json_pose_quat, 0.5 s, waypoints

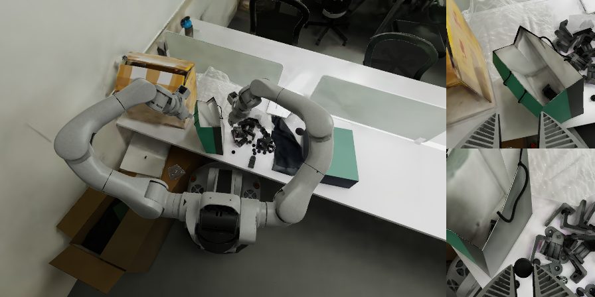R 529 -20 250, 23 17 -96, 59 -80 0, 20. L 483 210 362, 44 -12 -89, -44 -90 -10, 45. Camera -178 -13 1317, 45 3 -89, 9 -100 2
{"right": {"position": [0.529, -0.020, 0.250], "rotation": [0.044, -0.940, -0.310, -0.138], "gripper": 0.020}, "left": {"position": [0.483, 0.210, 0.362], "rotation": [0.006, 0.944, -0.229, 0.236], "gripper": 0.045}}

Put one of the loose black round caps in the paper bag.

{"right": {"position": [0.534, 0.012, 0.259], "rotation": [0.051, -0.938, -0.310, -0.149], "gripper": 0.000}, "left": {"position": [0.476, 0.220, 0.371], "rotation": [0.014, 0.943, -0.239, 0.233]}}
